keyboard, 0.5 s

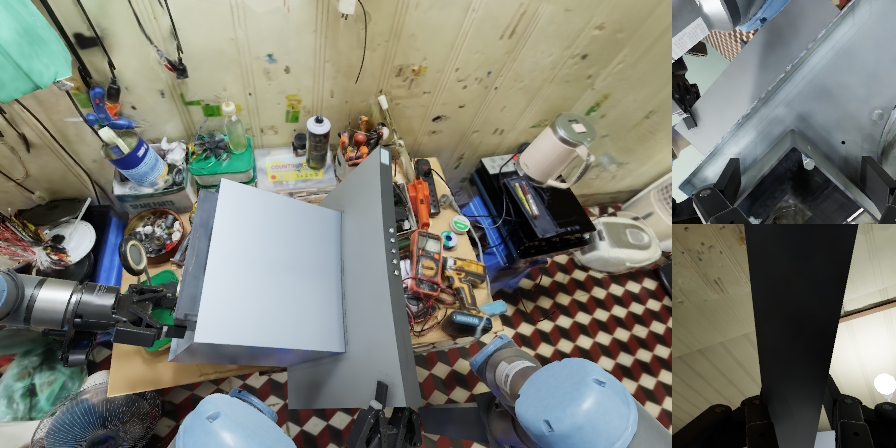R 151 611 32, 13 -38 92, -91 -42 -5, 38. L -213 652 150, 90 43 0, -31 64 71, 87. Camera 979, 8 87 48, 100 -9 0

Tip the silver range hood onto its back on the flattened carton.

R> a2 r2 w1 x11 L> d1 w2 x1
